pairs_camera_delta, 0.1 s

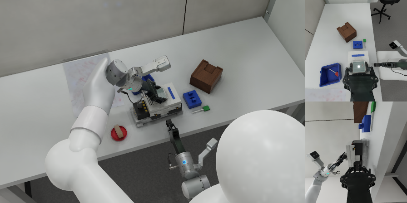R 64 86 1202, -32 -80 51, 0 53 85, 11. L 26 -30 1195, 61 22 76, 35 79 -50, 52. Camera 1119, 0 -54 -84

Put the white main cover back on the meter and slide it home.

R: position x=+0 y=+0 z=+0 grip=+1 | L: position x=+0 y=+5 z=+8 rotation rx=-0.2 ry=-0.3 rz=+0.2 grip=-40
